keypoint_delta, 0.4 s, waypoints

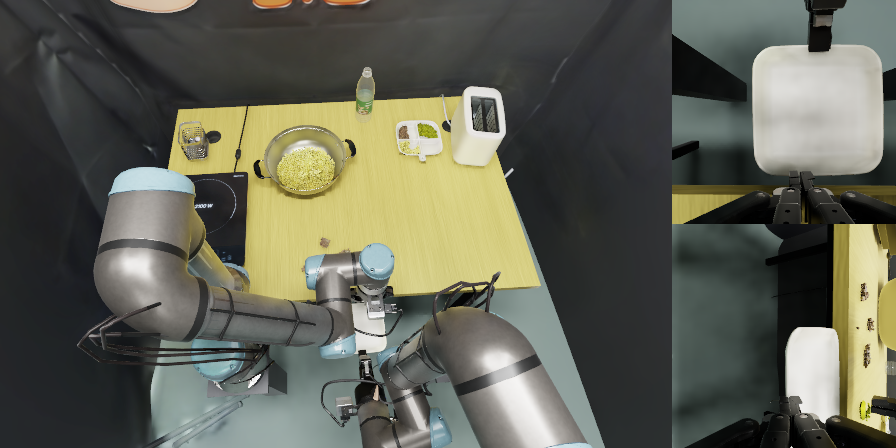R 73 1101 158, -8 57 82, -6 -82 57, 3. L 88 1046 299, 0 100 0, -100 0 -6, 4. Camera 1096, 0 89 46, 100 0 0

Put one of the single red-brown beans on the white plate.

R500500500500496503501504498 L498524480503499502494500502
